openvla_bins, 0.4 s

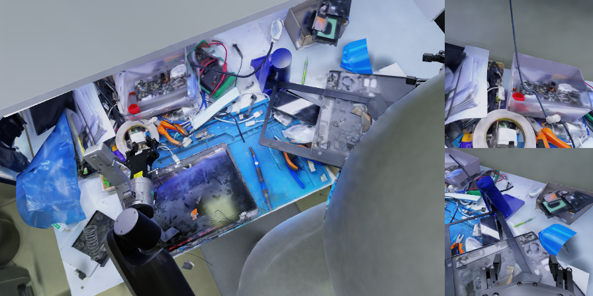R 441 -175 634, -63 -34 70, 65 -72 24, 69. L -213 -10 759, -17 -70 70, 89 -41 -19, 35. Camera 819, 0 -28 -96

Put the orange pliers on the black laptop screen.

128 128 128 128 128 128 255 136 129 131 126 135 118 112
